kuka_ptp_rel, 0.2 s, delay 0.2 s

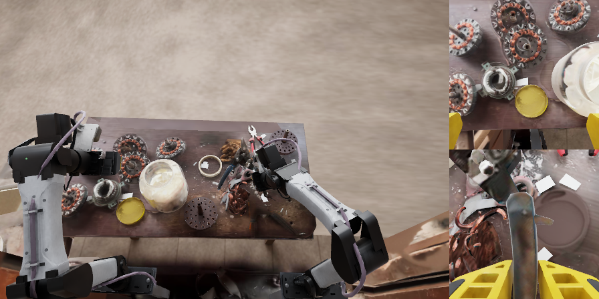R joints 28 91 63 -38 2 9, 328 -142 113, 38 16 -91, 32 -95 -4, 17. L joints 12 76 97 -84 6 11, 270 349 318, 46 0 -89, -1 -100 -1, 94. Camera -82 -17 987, 52 1 -85, 3 -100 1

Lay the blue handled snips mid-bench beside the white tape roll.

R: PTP_REL {A1 2.34, A2 4.64, A3 5.07, A4 -0.93, A5 2.05, A6 4.28}
R: GRIP(0.0)
